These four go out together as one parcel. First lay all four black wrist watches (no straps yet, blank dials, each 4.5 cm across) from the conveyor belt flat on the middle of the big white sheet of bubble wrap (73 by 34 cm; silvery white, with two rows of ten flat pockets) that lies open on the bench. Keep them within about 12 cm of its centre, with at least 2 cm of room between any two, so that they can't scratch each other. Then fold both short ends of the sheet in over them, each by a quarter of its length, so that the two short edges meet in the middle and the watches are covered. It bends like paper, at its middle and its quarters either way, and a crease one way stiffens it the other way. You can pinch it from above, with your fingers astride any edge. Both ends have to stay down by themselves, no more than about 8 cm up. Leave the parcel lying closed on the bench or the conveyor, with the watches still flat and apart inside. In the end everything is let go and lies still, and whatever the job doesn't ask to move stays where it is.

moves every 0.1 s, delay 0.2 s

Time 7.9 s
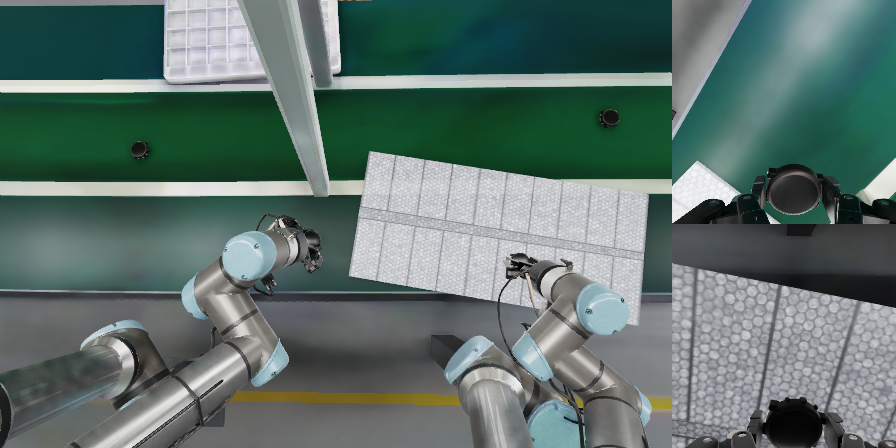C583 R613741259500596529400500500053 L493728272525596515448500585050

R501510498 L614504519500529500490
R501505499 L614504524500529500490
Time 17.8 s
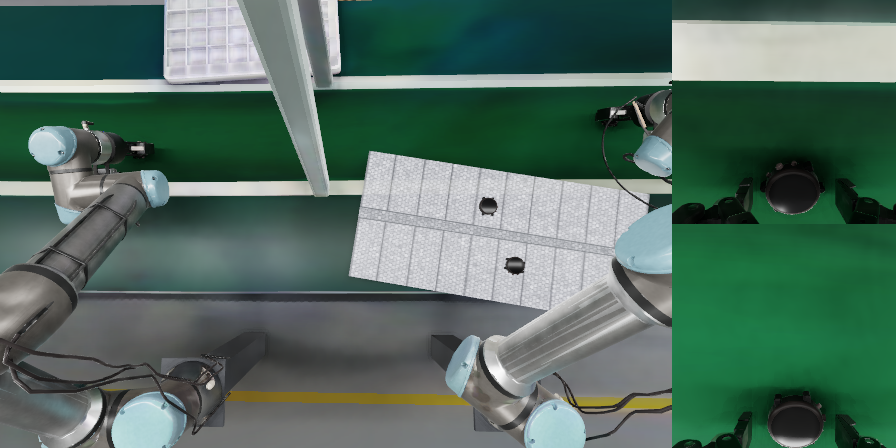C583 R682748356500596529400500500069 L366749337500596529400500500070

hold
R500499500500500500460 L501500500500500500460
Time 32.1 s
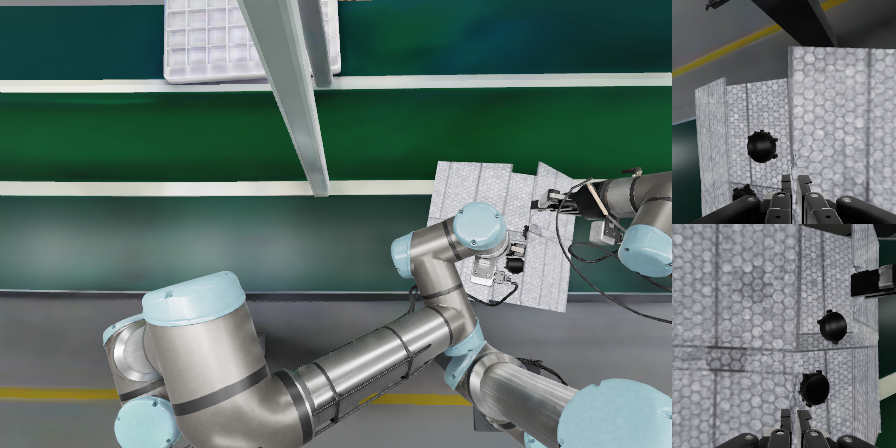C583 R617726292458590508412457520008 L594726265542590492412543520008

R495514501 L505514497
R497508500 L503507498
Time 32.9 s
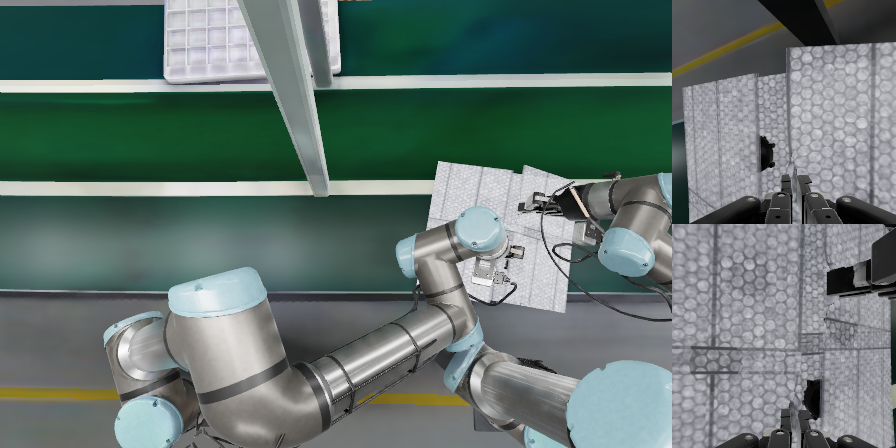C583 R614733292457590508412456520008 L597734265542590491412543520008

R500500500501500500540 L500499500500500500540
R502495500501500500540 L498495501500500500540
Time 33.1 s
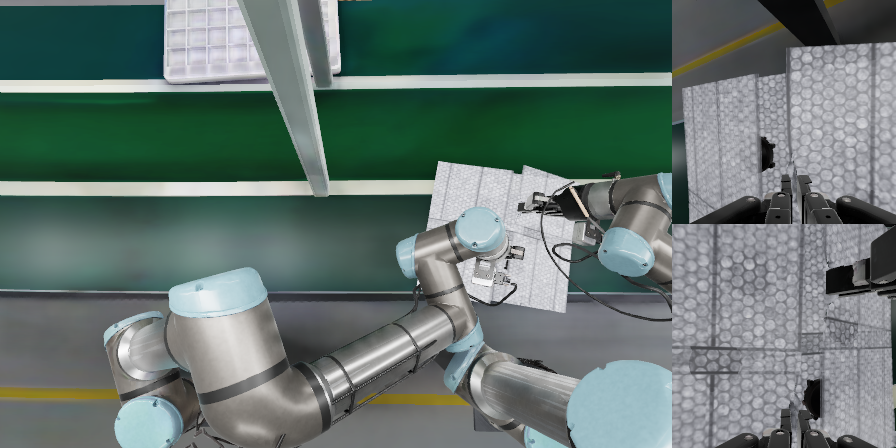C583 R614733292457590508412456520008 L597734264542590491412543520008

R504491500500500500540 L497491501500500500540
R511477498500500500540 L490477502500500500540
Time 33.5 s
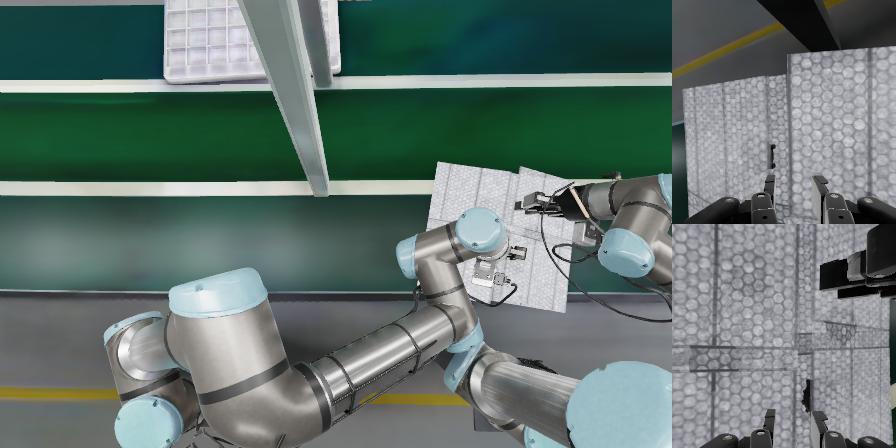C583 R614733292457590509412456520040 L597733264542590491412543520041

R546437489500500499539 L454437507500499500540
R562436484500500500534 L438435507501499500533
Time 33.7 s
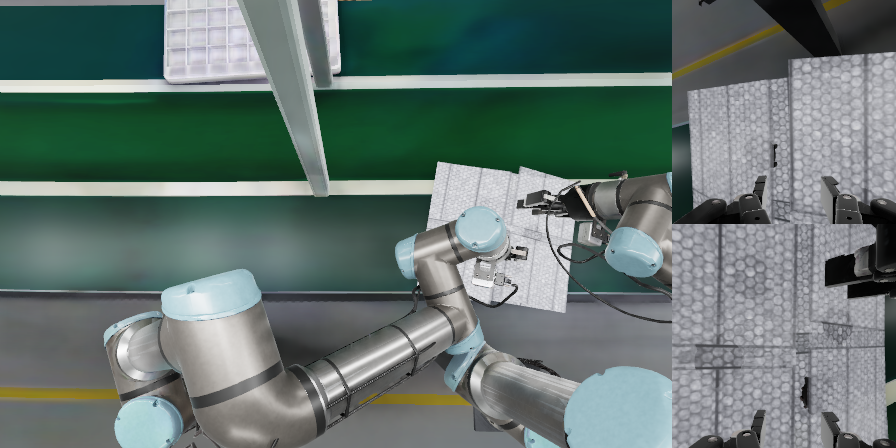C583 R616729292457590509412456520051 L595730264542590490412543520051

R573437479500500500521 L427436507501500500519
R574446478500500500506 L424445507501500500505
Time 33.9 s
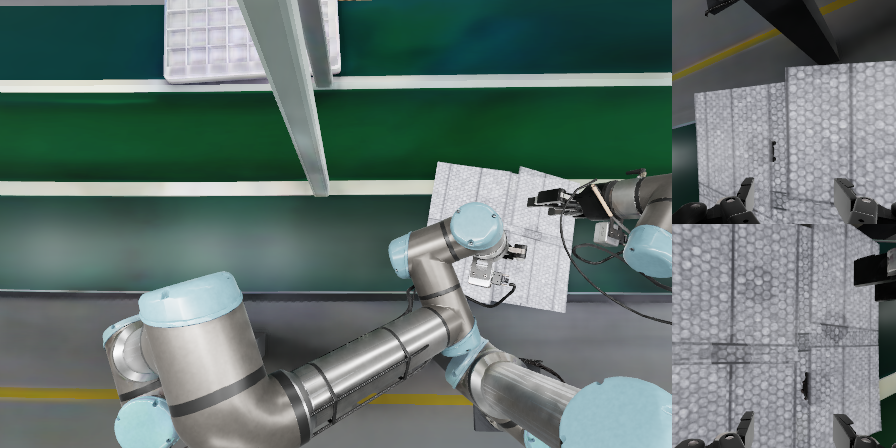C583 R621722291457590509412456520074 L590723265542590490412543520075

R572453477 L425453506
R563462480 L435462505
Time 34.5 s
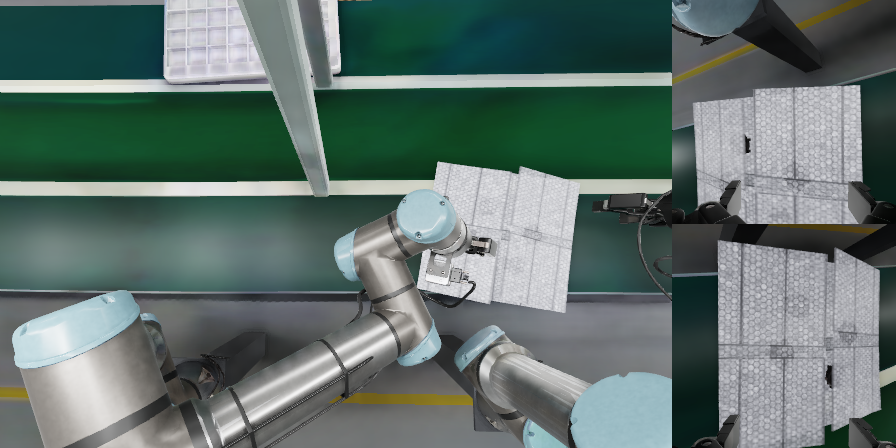C583 R644705284457590509412456520087 L567705266542590491412543520087

R511494496 L487493502
R506497498 L492496502
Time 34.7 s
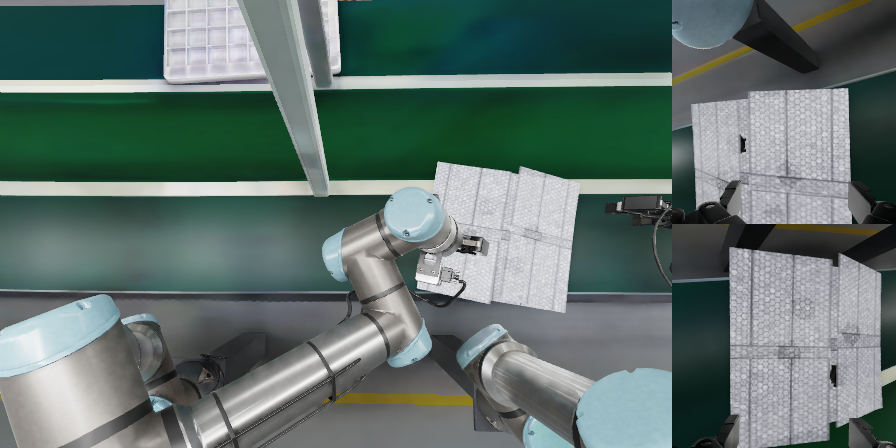C583 R648702283457590509412456520087 L563703267542590491412543520087

R503498498 L495497502
R502499499 L497498502
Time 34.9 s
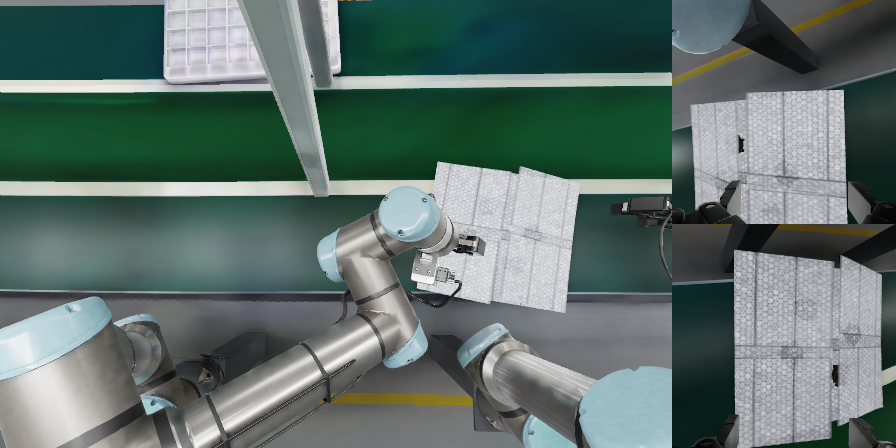C583 R650702282457590509412456520087 L561702267542590491412543520087

R502499499 L498498502
L498499501
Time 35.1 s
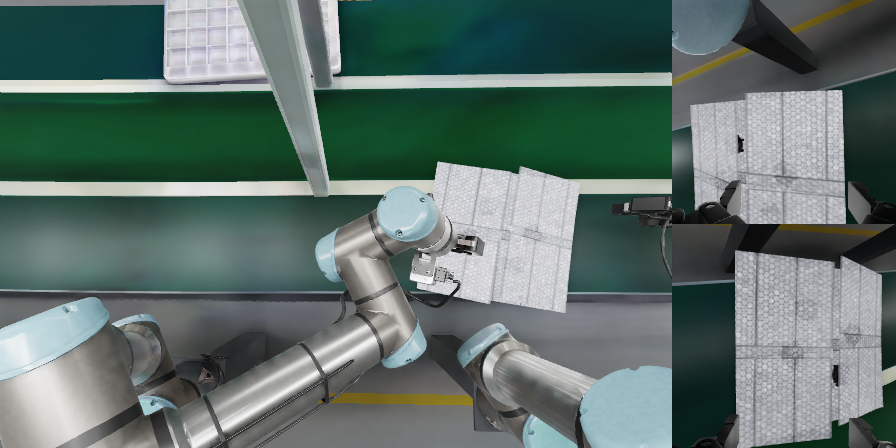C583 R650702282457590509412456520087 L560702267542590491412543520087

hold
hold
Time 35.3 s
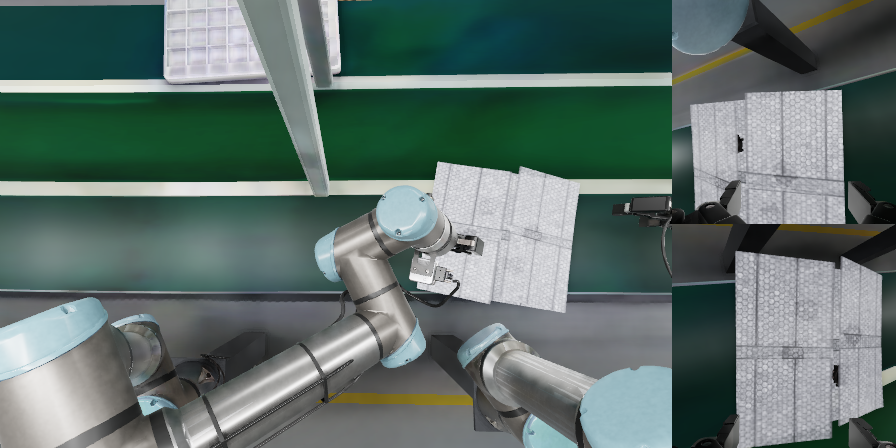C583 R650701282457590509412456520087 L560702267542590491412543520087

hold
hold
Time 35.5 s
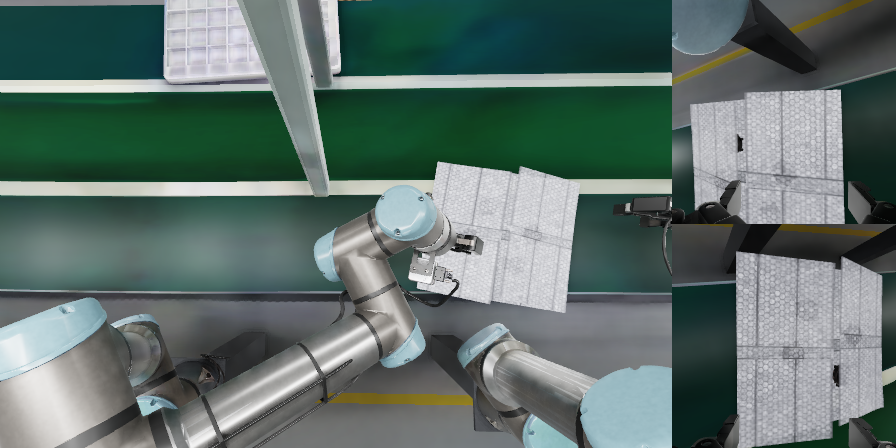C583 R651701282457590509412456520087 L560702267542590491412543520087

hold
hold
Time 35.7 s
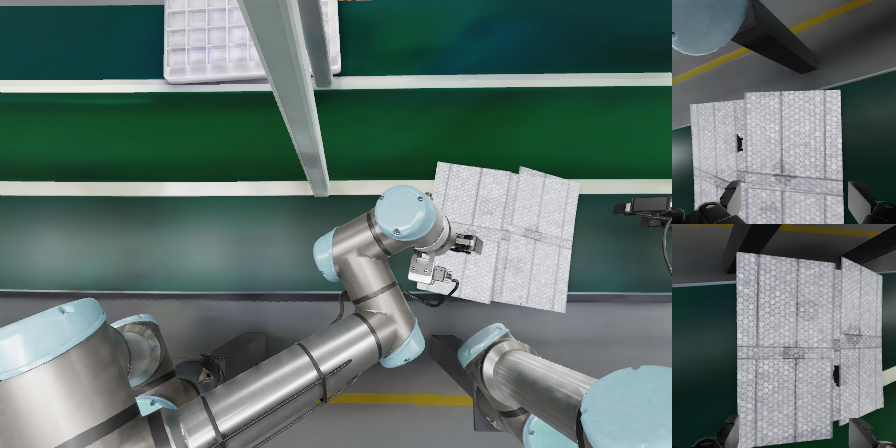C583 R651701282457590509412456520087 L560702267542590491412543520087

hold
hold
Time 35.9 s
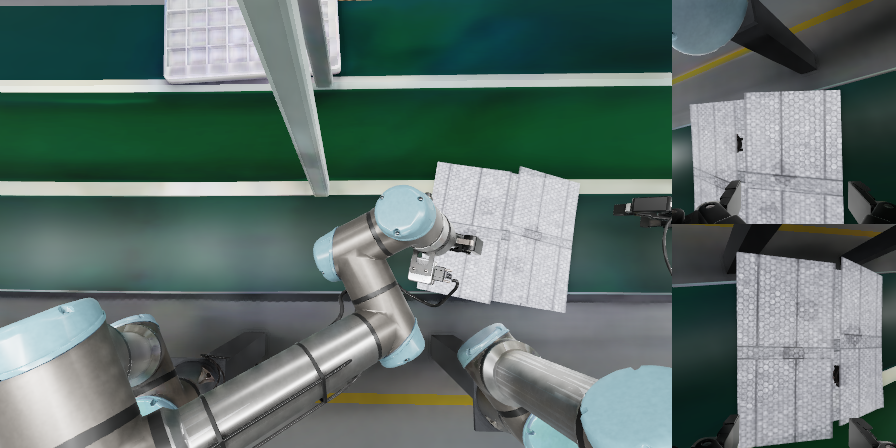C583 R651701282457590509412456520087 L560702267542590491412543520087

hold
hold
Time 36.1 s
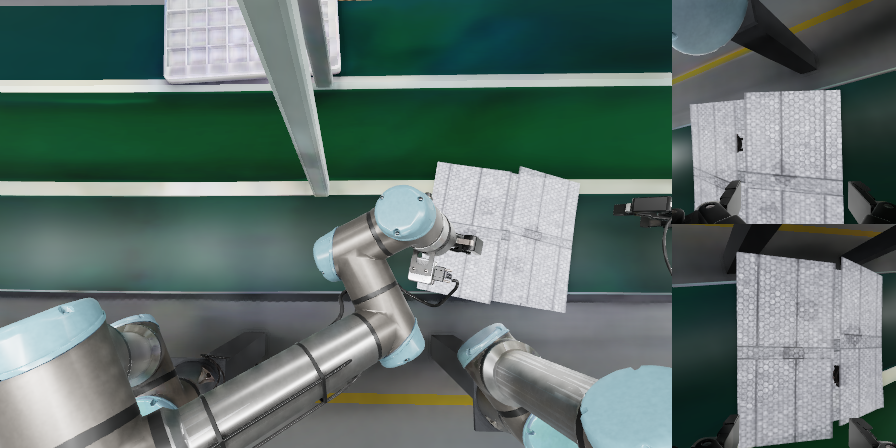C583 R651701282457590509412456520087 L560702267542590491412543520087

hold
hold
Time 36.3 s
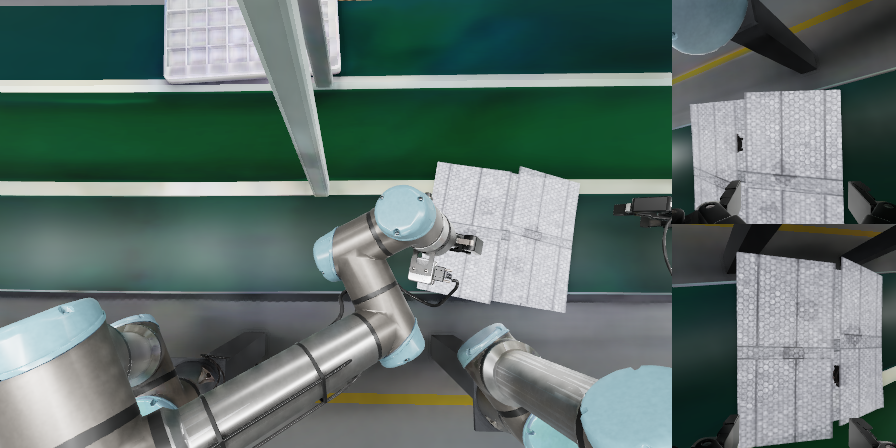C583 R651701282457590509412456520087 L560702267542590491412543520087

hold
hold
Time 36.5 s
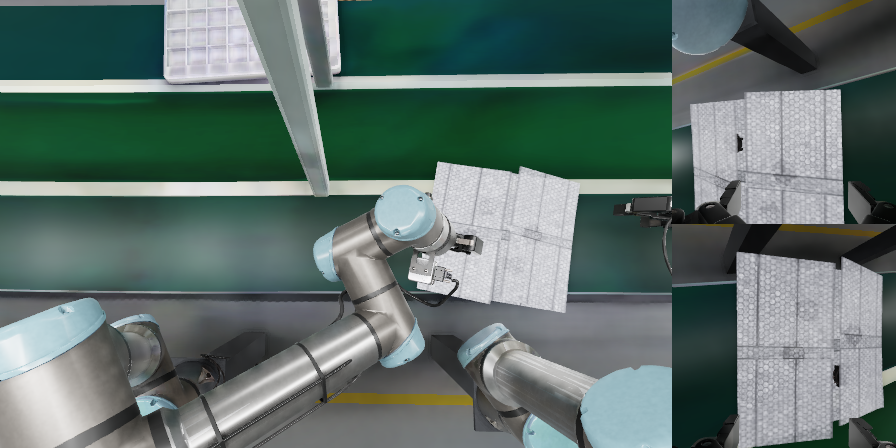C583 R651701282457590509412456520087 L560702267542590491412543520087

hold
hold
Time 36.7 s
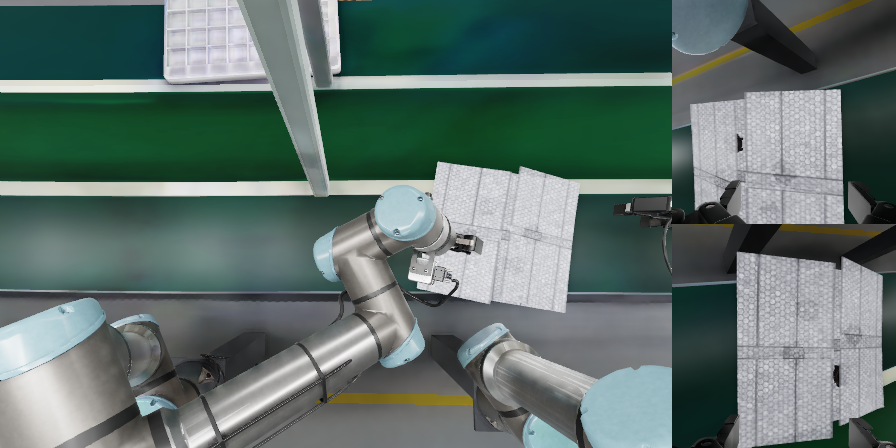C583 R651701282457590509412456520087 L560702267542590491412543520087

done
